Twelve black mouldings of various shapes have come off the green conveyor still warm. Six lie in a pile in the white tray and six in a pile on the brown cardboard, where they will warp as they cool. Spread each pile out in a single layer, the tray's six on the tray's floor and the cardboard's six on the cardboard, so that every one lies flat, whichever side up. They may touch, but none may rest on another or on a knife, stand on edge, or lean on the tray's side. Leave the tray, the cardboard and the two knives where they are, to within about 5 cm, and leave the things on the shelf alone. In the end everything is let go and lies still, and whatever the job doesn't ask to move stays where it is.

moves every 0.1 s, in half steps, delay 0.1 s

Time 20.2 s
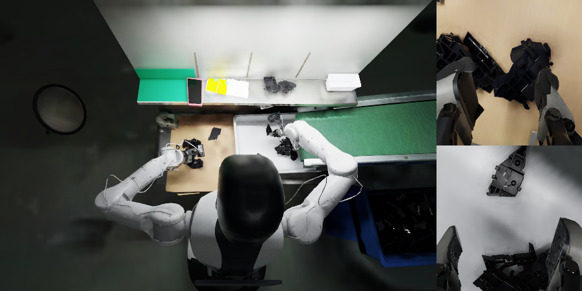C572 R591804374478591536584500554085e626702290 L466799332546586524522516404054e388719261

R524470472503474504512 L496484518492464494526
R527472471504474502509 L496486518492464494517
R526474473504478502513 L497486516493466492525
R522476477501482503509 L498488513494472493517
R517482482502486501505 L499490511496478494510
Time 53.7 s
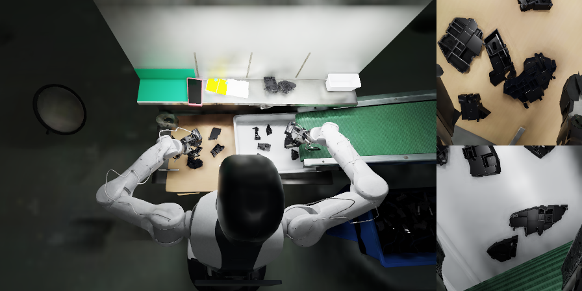C572 R602782354455585525549500587113e640694268 L465792342543588521543500410091e390718269

R472472498506510510500 L512530497496534509486
R472472498506510510495 L510530498498534510479
R472472498506510510495 L509532495497534512486
R474472499506510510495 L511530496498536513480
R474472499507510508500 L511530496499536511487
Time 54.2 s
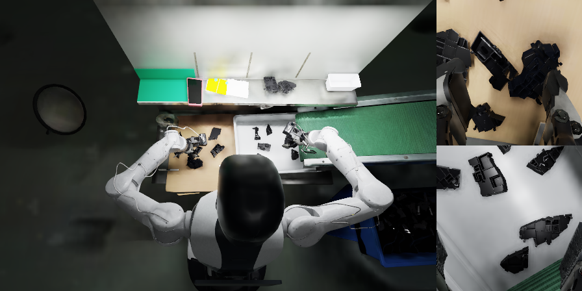C572 R596777353451581532556500583109e643695262 L467799341540592506515500401063e396722276

R473470501507510508500 L511530496499534511480
R471470500506510510500 L511532496499534511486
R474470499507510508500 L513530495501534512479
R474472499507510508500 L513530495501534512486
R472470498509508509495 L513532495502536510479e524458553
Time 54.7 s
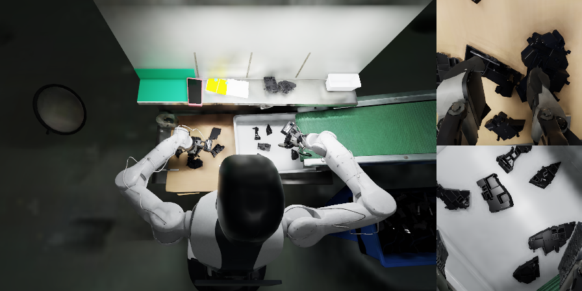C572 R590772352450576541563500577108e645697255 L469807339530595495483500401033e402725284

R472472498509508509495 L508532497503536512486
R474472499509510509495 L504540497505536513483
R474470499507510508500 L510548494506536512490
R474470499507510508500 L511562492503522508494
R474472499507508508500 L516568490500510504500e539510525
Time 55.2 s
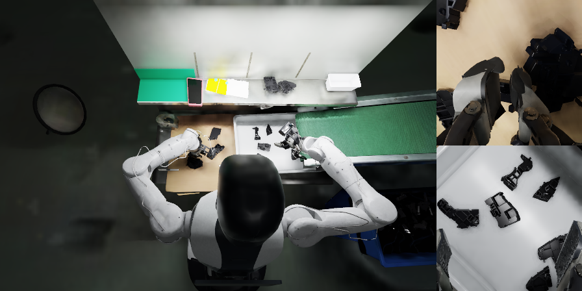C572 R584766351449570550570500572102e646700250 L473817338520598491454501411004e409719294

R482480500506506505500 L511550492e529498523
R492488503 L499528497
R498492504 L497516505
R500494504 L490512493
R502494505 L483506481e491472505
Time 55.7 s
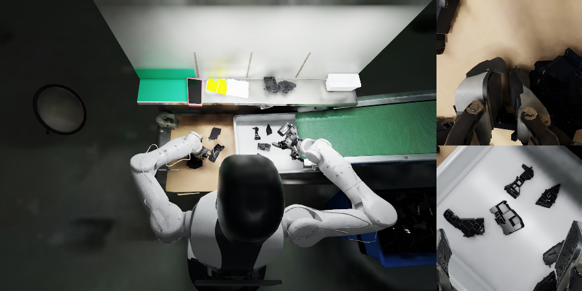C572 R581764350449567553572500570102e646702248 L474826336518598490452500413002e414719298

R501496503 L476502475e487464505
L472498480
L474500479
L477500478
L490470493498498495505e486466498
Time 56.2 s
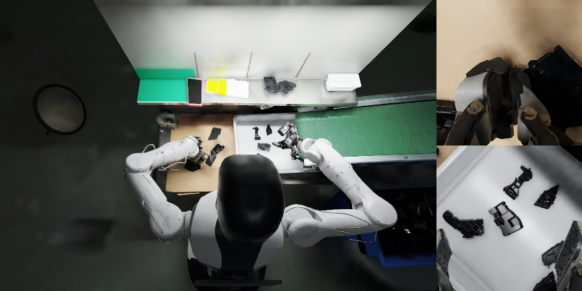C572 R581764351449567554572500569102e646702248 L468826330518598490452500412002e410714297

L502442510495496491505e486452502
L506426525496496489505
L503430521495484487511
L502432523496472485510
L498438523496468485517e472462480
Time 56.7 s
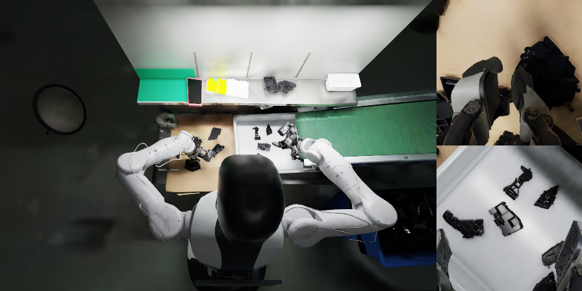C572 R581763351449567554572500569102e646702248 L469810332531594487463499407013e405706294

L499442522497468483512e474462479
L492444521498468486518
L493444519498468486512
L497444521501468485518
L499444522501468485512
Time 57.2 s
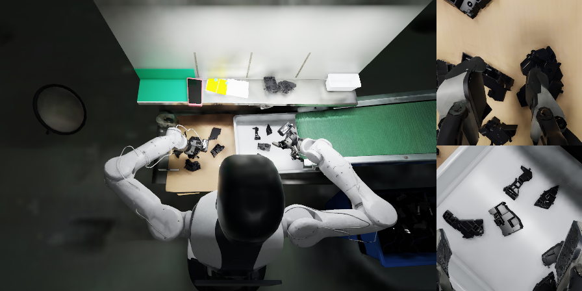C572 R581763351449567554572500569102e646702248 L469796337547588496492500400039e397699287

L497442521501468485518
L497442521503468484512
L497442521505468485518
L498444519503468484512
L498442519505468485518
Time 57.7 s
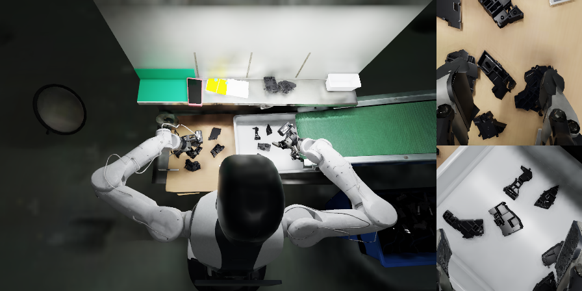C572 R581763351449567554572500569102e646702248 L469782341559580512521500402066e390696277

L496442518507466486512
L499446515507470486518
L498456513506476487512
L499464511504480491507
L499478506503490495500
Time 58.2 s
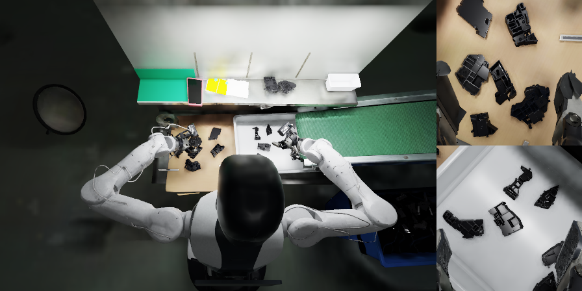C572 R581763351449567554572500569102e646702248 L469770345562572531545500411088e386695267

L500482504504492497511
L499482506504490497511
L499480506503490495508
L499484506502492496500
L499486506504492497500
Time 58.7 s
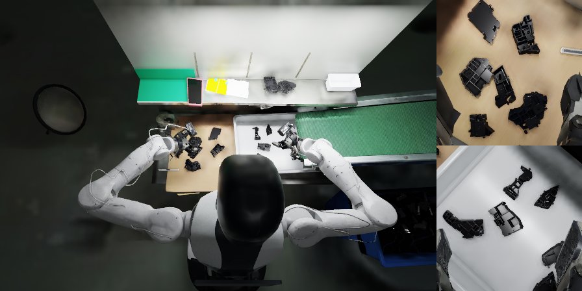C572 R581763351449567554572499569102e646702248 L469766346562569537552500414100e385695264

L499484506504492497500
L499484506504492497500
L500488504504494497500
L499494502
hold
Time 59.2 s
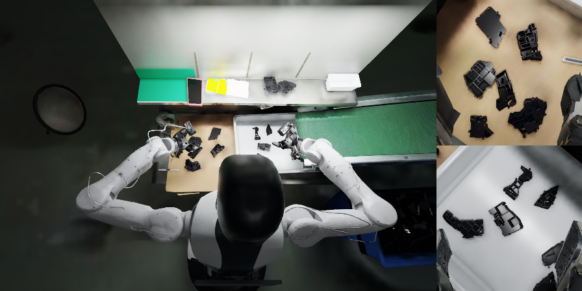C572 R581763351449567554572499569102e646702248 L469763347562567542556500417100e384695262

hold
hold
hold
hold
hold
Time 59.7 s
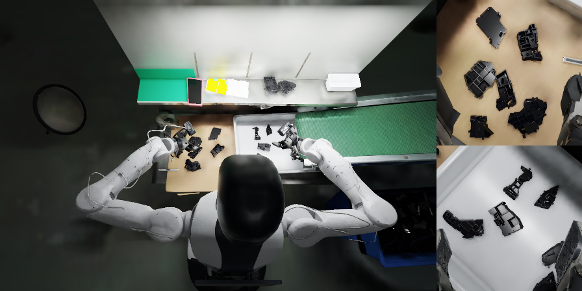C572 R581763351449567554572499569102e646702248 L469763347562567542556500417100e384695262

hold
hold
hold
hold
hold
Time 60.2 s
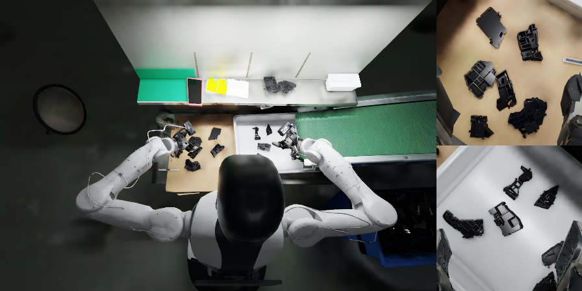C572 R581763351449567554572499569102e646702248 L469763347562567542556500417100e384695262

hold
hold
hold
hold
hold
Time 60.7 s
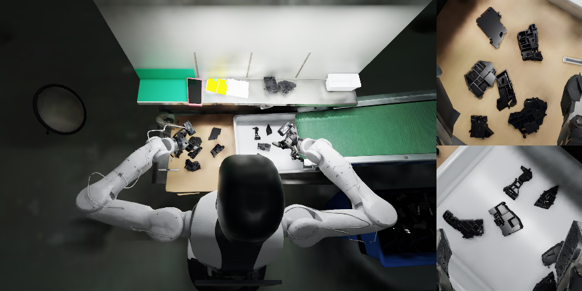C572 R581763351449567554572499569102e646702248 L469763347561567542556501417100e384695262

done
